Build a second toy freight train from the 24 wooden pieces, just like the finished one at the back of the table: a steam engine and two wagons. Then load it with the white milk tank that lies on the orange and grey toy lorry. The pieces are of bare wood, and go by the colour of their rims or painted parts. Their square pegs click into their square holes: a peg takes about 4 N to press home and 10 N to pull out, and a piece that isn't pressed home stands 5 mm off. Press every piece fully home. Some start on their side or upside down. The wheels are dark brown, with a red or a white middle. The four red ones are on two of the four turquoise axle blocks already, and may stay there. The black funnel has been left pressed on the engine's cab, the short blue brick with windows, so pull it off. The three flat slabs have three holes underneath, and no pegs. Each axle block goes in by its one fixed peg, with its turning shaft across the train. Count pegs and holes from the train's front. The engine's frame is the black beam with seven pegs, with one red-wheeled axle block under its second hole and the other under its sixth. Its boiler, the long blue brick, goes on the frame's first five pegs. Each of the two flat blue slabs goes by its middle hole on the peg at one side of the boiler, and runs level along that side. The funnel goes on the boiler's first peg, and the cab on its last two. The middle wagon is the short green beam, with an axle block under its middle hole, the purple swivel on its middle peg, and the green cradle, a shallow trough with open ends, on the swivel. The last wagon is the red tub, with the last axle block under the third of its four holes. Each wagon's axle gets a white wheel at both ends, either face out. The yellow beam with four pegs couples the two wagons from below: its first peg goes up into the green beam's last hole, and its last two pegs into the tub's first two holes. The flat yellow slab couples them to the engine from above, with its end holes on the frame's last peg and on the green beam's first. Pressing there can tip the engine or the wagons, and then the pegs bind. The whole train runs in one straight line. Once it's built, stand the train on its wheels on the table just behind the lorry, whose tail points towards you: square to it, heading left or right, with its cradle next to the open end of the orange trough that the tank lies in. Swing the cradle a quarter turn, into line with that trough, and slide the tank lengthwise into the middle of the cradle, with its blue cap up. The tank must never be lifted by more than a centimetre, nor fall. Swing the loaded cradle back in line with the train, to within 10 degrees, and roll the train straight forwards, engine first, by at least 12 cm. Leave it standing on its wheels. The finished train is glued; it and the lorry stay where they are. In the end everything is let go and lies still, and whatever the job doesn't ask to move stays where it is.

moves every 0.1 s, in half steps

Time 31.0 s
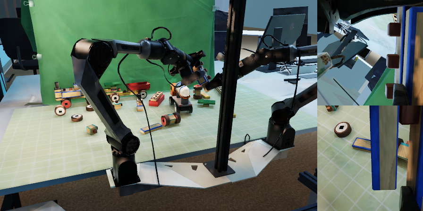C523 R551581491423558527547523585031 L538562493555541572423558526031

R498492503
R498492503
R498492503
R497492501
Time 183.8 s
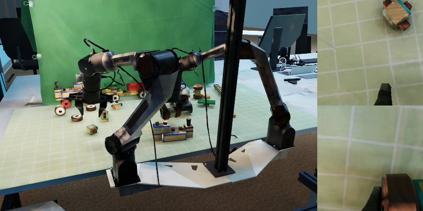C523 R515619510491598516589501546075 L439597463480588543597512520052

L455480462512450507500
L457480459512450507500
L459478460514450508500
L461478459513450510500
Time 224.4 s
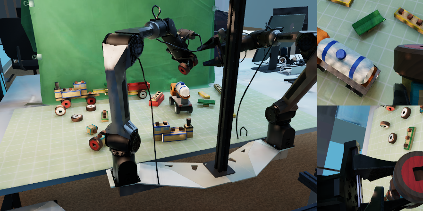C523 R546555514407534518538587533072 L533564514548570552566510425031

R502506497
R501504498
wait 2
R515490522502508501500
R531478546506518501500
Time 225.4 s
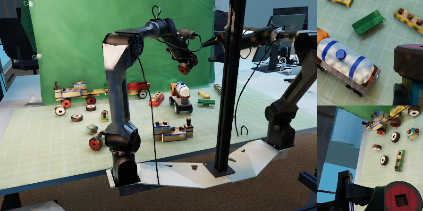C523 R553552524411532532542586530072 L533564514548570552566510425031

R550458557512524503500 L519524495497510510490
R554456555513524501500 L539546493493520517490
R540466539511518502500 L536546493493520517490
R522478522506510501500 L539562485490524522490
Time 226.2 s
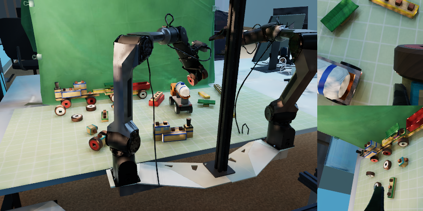C523 R561547533416530545545584529072 L544578512546580537547513413031

R501490503 L536564477490528522490
R501490503 L537568473489530523490
R501490503 L537572468489532523490
R502492501 L532564470488530521490
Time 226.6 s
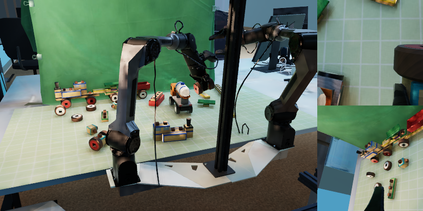C523 R561546533416529546545584530072 L551588509543587526532513406031

R500494500 L532568465487530522490
L531572463487532522490
L528562463489530519490
L526568460488532521490
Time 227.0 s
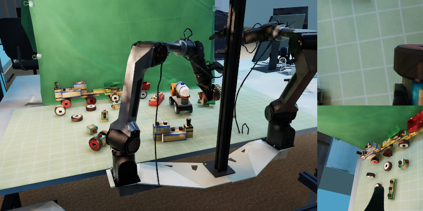C523 R562546533416529546545584530072 L556597505538591515516510402031

L528570456487534522490
L524562459488530521490
L520566454488532521490
L518568453488532521490
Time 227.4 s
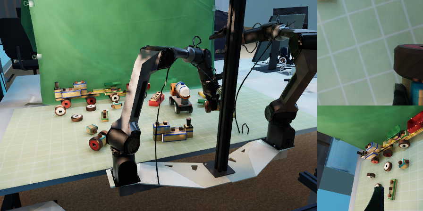C523 R562545533416529546545584530072 L561607500531595505499506400031

L515558458489528519490
L509558464491522516490
L503554471493518512490
L499544478494514510490
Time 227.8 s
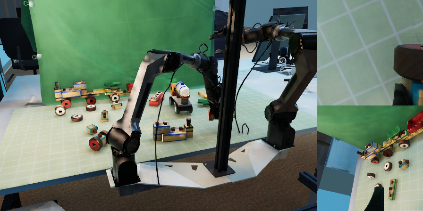C523 R562545533416529546545584530072 L564615496526596499488502401031

L495544481495508509490
L493542484496506507490
L494540487497504505490
L495532488497504505490
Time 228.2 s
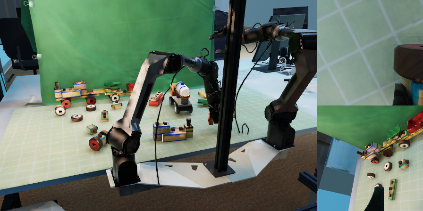C523 R562545533416529546545584530072 L564619496525597498486501401031

L495530488497504505490
L494530487497502505490
L494528487495502504490
L495530485495502504490
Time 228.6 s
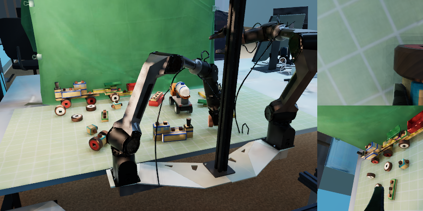C523 R562545533416529546545584530072 L564622496525597498486501401031

L495530485495504504490
L495524485495504504490
L495520485495502504490
L495514485
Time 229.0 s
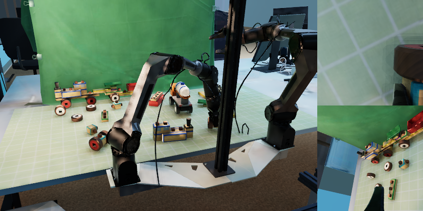C523 R562545533416529546545584530072 L564624496524597498486501401031

L495514485
L495514485
L495514485
L495514485
L495512485
L495510488
L499506490
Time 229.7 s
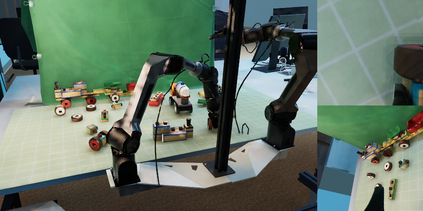C523 R562545533416529546545584530072 L563625495523597497485500401031

L500504493
L498504492
L498504492
L498504492
L500504493
L500504493
L499502495
L499502495
L499502495
L499502495
L499502495
L499502495
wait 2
L499502497500502500522
L499502497500502500522
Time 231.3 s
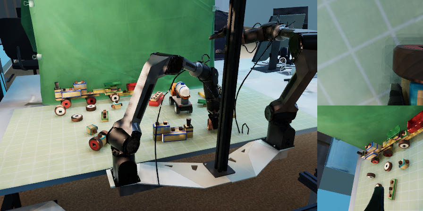C523 R562545533416529546545584530072 L563625494523597496485499401044

L498500499500500500515
hold
L501498503
L501498503
L501498503
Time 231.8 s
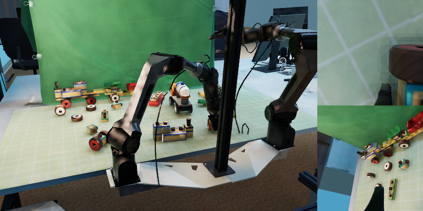C523 R562545533416529546545584530072 L563626494523597495485499401052

R507516527498504492486 L494478506
R514532552493508484486 L489460507
R515538557492508482492 L488456509
R521550568490512478500 L487448511
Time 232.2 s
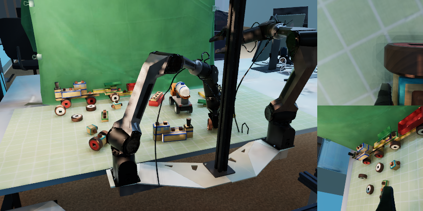C523 R563548538419535547551582527059 L563622493523597495484499401052

R527554573491514476500 L487448511
R531556583491516476500 L484446512
R523544560492512482500 L487458511
R525544561495514481500 L491472511
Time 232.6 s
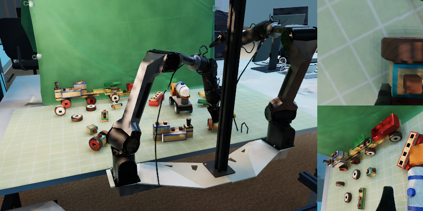C523 R566555548426546550561577520059 L562616493523597495484499401052

R527548564494514478500 L493484512
R532554576495516476500 L493488512
R524544558495512481500 L493488512
R526546559497512482500 L494488510
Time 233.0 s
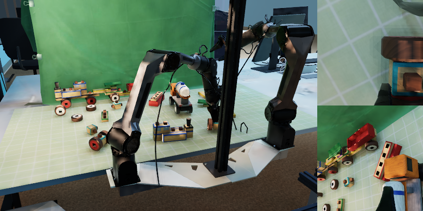C523 R570561557434553553569571515059 L561616493523597495484499401052

R528548563498510480500 L494488510
R533554575497512477500 L494488510
R527542557497510482500 L494488510
R529544558498510480500 L494488510
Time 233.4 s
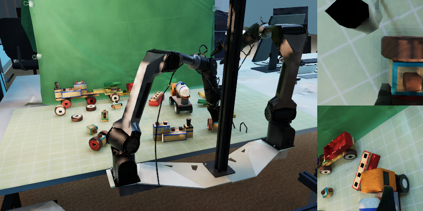C523 R574568567442561554576564510059 L561615494523597495484499401052

R531546562499512478500 L494490510
R536554574501512475500 L495492509
R528544556501510482500 L497496505
R528544556501510482500
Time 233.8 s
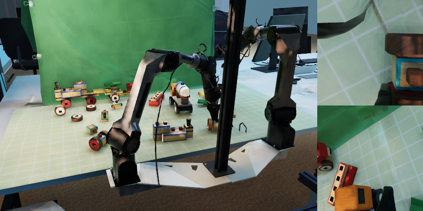C523 R578575575451567556583556505059 L561614494524597496485499401052

R530546559502510480500
R537552572502510476500
R529542554502508480500
R528544556502506480500
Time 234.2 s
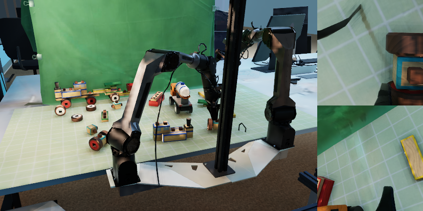C523 R582581584461571558588547502059 L561614495523597496485500401052

R529546561505506480500
R532552572507508476500
R527542553505506480500
R527544553505506480500
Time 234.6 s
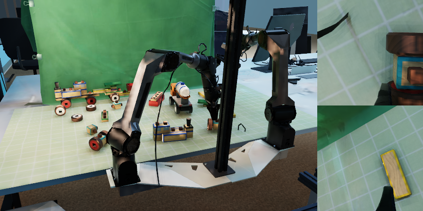C523 R586589593469574560592538500059 L561614495523597496485500401052

R528546560508504479500
R530552571509506477500
R523542553507504481500
R523544553507502481500
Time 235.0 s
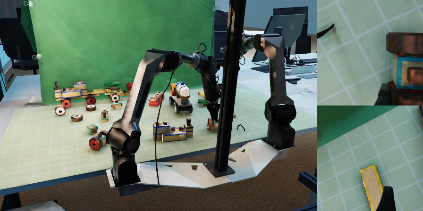C523 R590596601478575562596529499059 L561614495523597496485500401052

R522546557509502480500
R524554570511502477500
R519542551508502482500
R516546551508500482500
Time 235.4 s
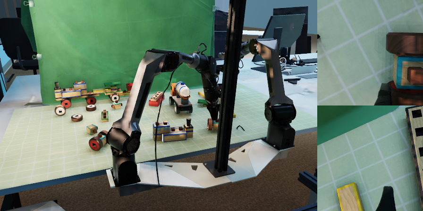C523 R593604609486575564598519499059 L561614495523597496485500401052

R515546553511498481500
R515546557514496480500
R513544549510498483500
R511538541509498484500
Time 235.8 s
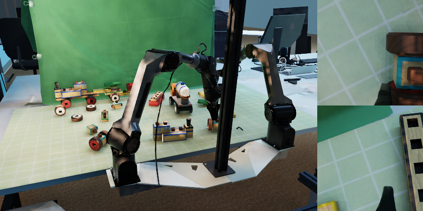C523 R595612617492574567599510501059 L561614495523597496485500401052

R506530534509498489500
R503524530509496489500
R502520524508496491500
R501516522507496492500
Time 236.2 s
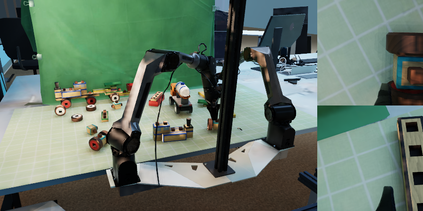C523 R596616620494573568600505503059 L561614495523597496485500401052

R502514520506498494500
R501514519506498494500
R502514517506498494500
R500514516506496494500
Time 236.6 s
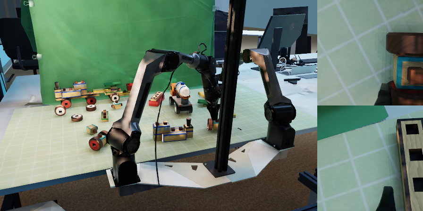C523 R596618622496572569600503503059 L561614495523597496485500401052

R500508512505498496500
R499504509505498496500
R500500507
R498500508
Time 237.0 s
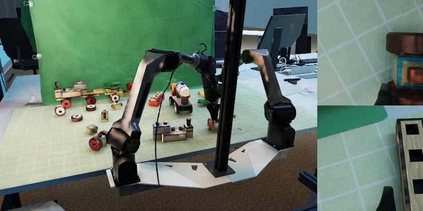C523 R596619623496572570600502503059 L561614495523597496485500401052

R499500506
R499500506
R499502506
R499502506
R499502506
R499502506
R499502506
R498502503
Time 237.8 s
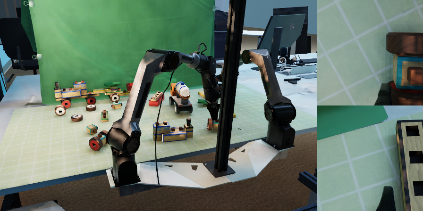C523 R596619623496571570600502504059 L561614495523597496485500401052

R498500503
hold
hold
hold
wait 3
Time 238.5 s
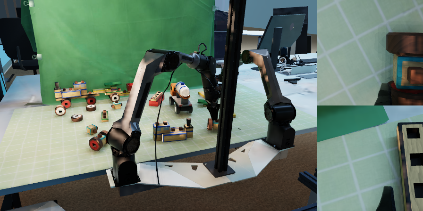C523 R596619623496571571600501504059 L561614495523597496485500401052

hold
hold
hold
R502514513
R503524523
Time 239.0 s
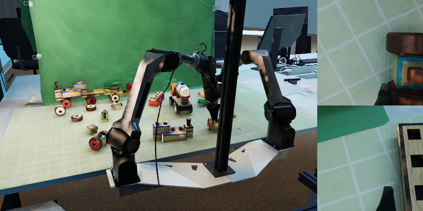C523 R596620625496570571600501504059 L561614495523597496485500401052

R504528528
R507522520
R507516516
R509512512
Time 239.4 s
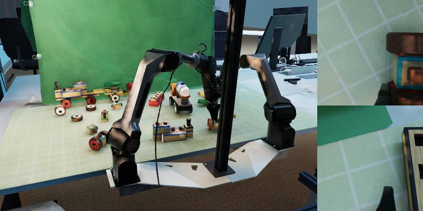C523 R595623629496569572600500505059 L561614495523597496485500401052

R507514511
R508516509
R508514507
R509514505
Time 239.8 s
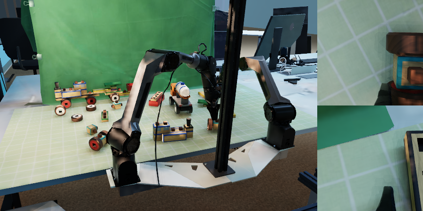C523 R595625631496569572600500505059 L561614495523597496485500401052

R509514508
R509510505
R509508501
R508506498
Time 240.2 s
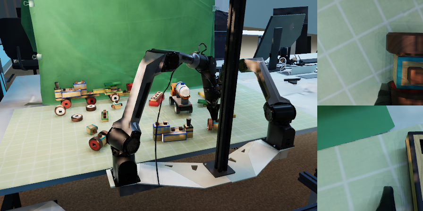C523 R595627632496569572600500505059 L561614495523597496485500401052

R509502496
R509502496
R509502496
R509502496
R509502496
R509502496
R509502496
R508502498
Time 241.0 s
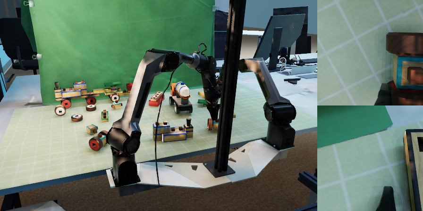C523 R596627632496570571600501505059 L561614495523597496485500401052

R505500499
hold
hold
R500498500500500500461
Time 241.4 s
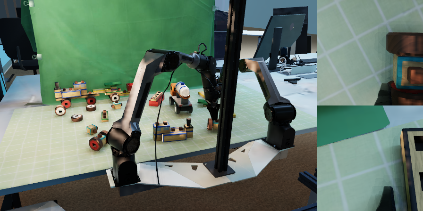C523 R596627632496571571600501504052 L561614495523597496485500401052

R500498500500500500461
R500500500500500500475
R500498500500500500489
R500498500500500500489
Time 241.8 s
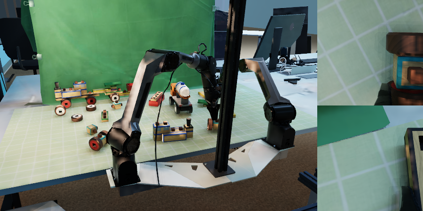C523 R596627631496571571600501504031 L561614495523597496485500401052

R500498500500500500489
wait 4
R498476499
R497452501
R478436490498502508490
R457422482498502515490
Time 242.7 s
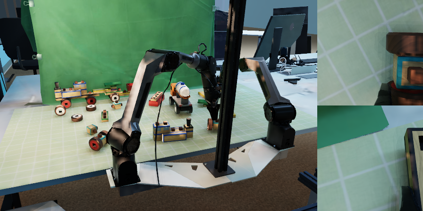C523 R596623630496573569600502503031 L561614495523597496485500401052

R453432482500502516490
R441438475499502522490
R431444467497502526490
R425446458492502530490
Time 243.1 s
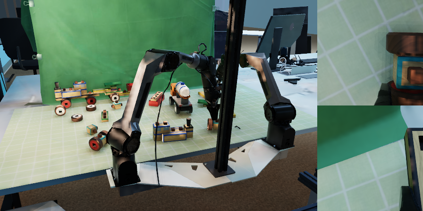C523 R588613627489573568599513502031 L561614495523597496485500401052

R443460467494502522490
R442462464492502521490
R441462459491502523490
R435458453489502526490
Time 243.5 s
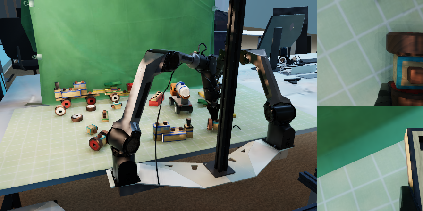C523 R579607621481574564597525499031 L561614495523597496485500401052

R446464462492500521490
R445464459492500521490 L485490514500492500500
R439464453489500523490 L469478529503484499500
R433462445487500527490 L456468539504478498500
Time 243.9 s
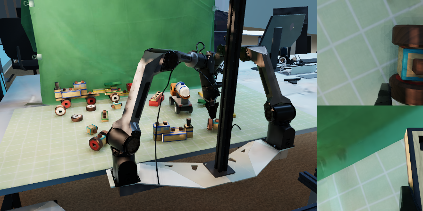C523 R570602615473575561593536498031 L558612497524597498489501401052

R449468456490500522490 L464474530504482498500
R448472454488500521490 L458476529504482498500
R442474445487500522490 L448476530503478499500
R436474435483500525490 L440472535501474498500
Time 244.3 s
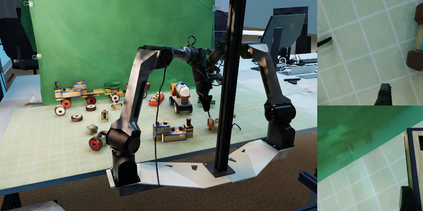C523 R562597608464575556588547494031 L551606503526596504500504400052

R450478450488500521490 L453480526500478500500
R448478446488500521490 L449480524501478498500
R445480440484500523490 L443478522501476498500
R441480431480502526490 L436472527503474499500
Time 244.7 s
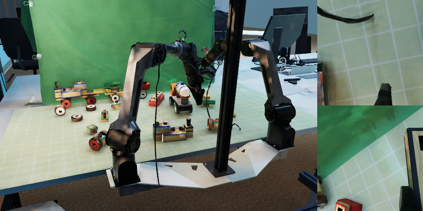C523 R554594599455574550582556490031 L543601508528596510512506401052

R453482445486502520490 L450480522501480498500
R453482442484502519490 L448480518501478498500
R449480436482502522490 L441480519501476498500
R446478427479502525490 L433474519501472498500
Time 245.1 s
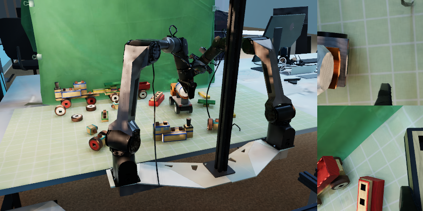C523 R547591590448573545575564484031 L534595513528595516525509404052

R458482441483500520490 L448482514501478498500
R459482439483500520490 L445482512501478498500
R457480431481500521490 L437480512501476498500
R453478422477502524490 L429474514504472498500
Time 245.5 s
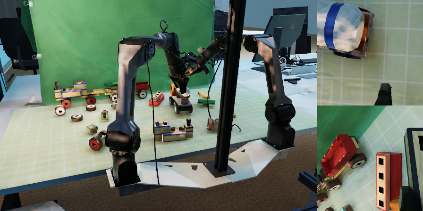C523 R540588581440570538568570477031 L525590516527594522537511408052

R464482439483500518490 L446482510503478499500
R463482437483500518490 L445482507503478499500
R461480428479500520490 L439480506501476498500
R458478418475502523490 L427474506504470498500
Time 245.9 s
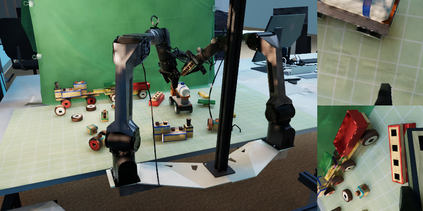C523 R536585573434568533561573471031 L517586518526593527547513413052

R467482437481500517490 L444484504501478498500
R468482435478500517490 L444484500502478497500
R469482426477500519490 L439480497502476497500
R468480416474500522490 L431472495505472496500
